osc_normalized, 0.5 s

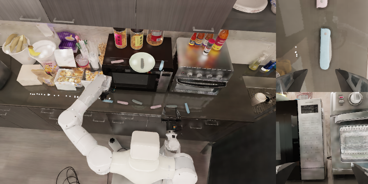R 427 -187 122, 98 8 19, 9 -99 -7, 76. L 495 319 84, 9 10 -99, -99 7 -8, 38. Camera -84 34 1216, 50 3 -87, 10 -100 2

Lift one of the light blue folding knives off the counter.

[0.000, 0.000, 0.000, 0.000, 0.000, 0.000, -1.00, -0.001, -0.001, -0.015, 0.083, 0.078, -0.033, 0.01]
